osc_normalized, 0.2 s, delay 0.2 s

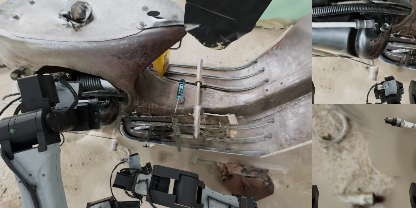R 182 150 123, 52 11 -85, 27 -96 4, 97. L 275 278 571, 50 2 -86, 3 -100 0, 98. Camera 37 52 1068, 48 -1 -88, -4 -100 -1

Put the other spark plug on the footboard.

[0.018, -0.020, -0.108, -0.009, 0.001, -0.015, -1.00, 0.000, 0.000, 0.000, 0.000, 0.000, 0.000, -1.00]
